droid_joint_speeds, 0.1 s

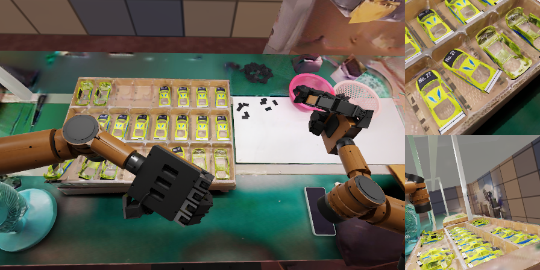R joints 109 -79 45 99 -45 -88 -11, 540 -324 249, 41 90 14, -55 12 83, 73, tips -95 -70 153, -119 -144 154, -95 -164 153, -37 -90 43, -19 -109 35. L joints -144 -57 -21 88 -150 -46 -60, 245 74 212, 18 -11 -98, 3 -99 12, 53, tips -95 74 149, -104 127 153, -81 146 151, -37 90 43, -18 109 35. Camera 180 44 776, 41 -4 -91, -3 -100 3

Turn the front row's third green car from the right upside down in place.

[0.38, 0.28, -0.12, 0.08, 0.93, 0.40, 0.96, 0.52, 0.000, 0.000, 0.000, 0.000, 0.000, 0.000, 0.000, 0.000, 0.000, 0.000, 0.000, 0.000, 0.000, 0.000, 0.000, 0.00, 0.00, 0.00, 0.00, 0.00, 0.00, 0.00, 0.65, 0.000, 0.000, 0.000, 0.000, 0.000, 0.000, 0.000, 0.000, 0.000, 0.000, 0.000, 0.000, 0.000, 0.000, 0.000]
